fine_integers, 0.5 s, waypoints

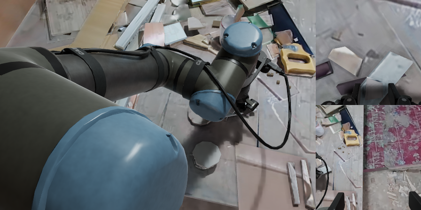R 372 -321 430, 47 2 -88, 1 -100 -2, 88. L 490 -17 34, 9 -4 -100, -50 -86 -1, 43. Camera 77 -2 767, 44 23 -86, 25 -96 -13
37174,-32097,43003,-30284,-133,-7584,8754,48996,-1748,3414,30141,-8122,1466,4271

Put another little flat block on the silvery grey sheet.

37174,-32097,43004,-30284,-133,-7585,8760,48905,-1808,3590,30241,-8093,1415,1643
